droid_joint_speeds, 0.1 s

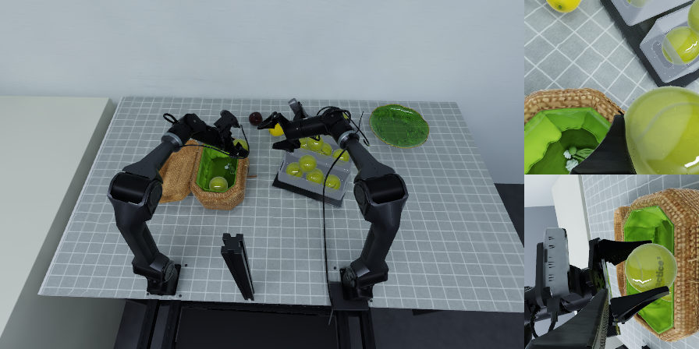R joints 13 110 -90 63 61 0, 402 -19 238, 16 84 -52, -12 -51 -85, 91. L joints -13 104 -82 -41 55 53, 399 81 171, 22 -60 -77, -77 -59 24, 62. Camera -166 -21 934, 52 2 -86, 3 -100 -1

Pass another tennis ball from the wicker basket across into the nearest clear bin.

[0.00, -0.01, 0.01, 0.00, 0.00, 0.00, 0.08, -0.06, 0.04, 0.36, -1.21, -0.35, 0.98, 0.70]
